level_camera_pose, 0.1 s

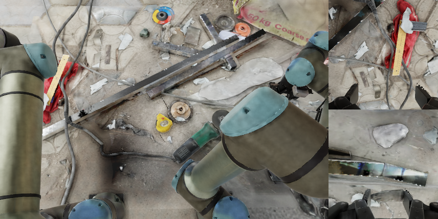R 480 879 349, -6 96 -26, -99 -3 12, 54. L -415 646 410, 7 94 34, -98 0 19, 88. Camera 974, 1 94 33, 100 -1 0
R620720337494596474401497512054 L396662353507594534402500519088

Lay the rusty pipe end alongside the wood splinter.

R608710342497596474400498501014 L396662353507594534402500519087
